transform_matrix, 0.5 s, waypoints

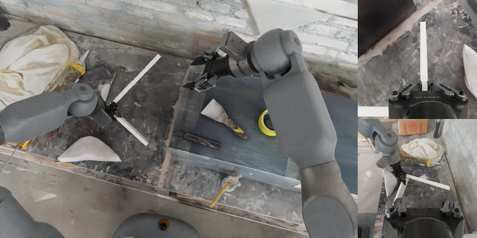R 564 -12 503, 5 64 -77, 100 -8 -1, 71. L 488 234 152, 16 -22 -96, -81 53 -26, 11. Camera 177 -73 1327, 29 7 -95, 22 -97 0
right matrix: 0.067 0.997 0.049 0.564 0.763 -0.083 0.642 -0.012 0.643 -0.005 -0.765 0.503; gripper: 0.071
left matrix: -0.566 -0.808 0.165 0.488 -0.820 0.531 -0.216 0.234 0.087 -0.257 -0.962 0.152; gripper: 0.011

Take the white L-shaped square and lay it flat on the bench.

right matrix: 0.067 0.997 0.049 0.564 0.763 -0.083 0.641 -0.012 0.643 -0.005 -0.766 0.503; gripper: 0.072
left matrix: -0.320 -0.947 -0.015 0.462 -0.872 0.301 -0.385 0.266 0.369 -0.110 -0.923 0.083; gripper: 0.000
